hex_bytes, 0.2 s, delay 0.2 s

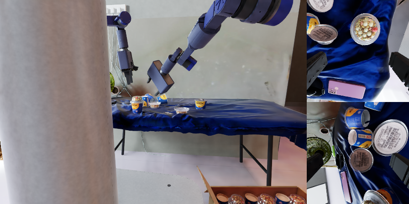R -4 93 931, -37 59 72, 50 78 -38, 81. L -122 52 870, 15 99 2, -3 3 -100, 71. Camera 217, 0 18 98, 100 0 0

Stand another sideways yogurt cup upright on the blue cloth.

8BA8D491571F82C3F30028008008008008008001E5
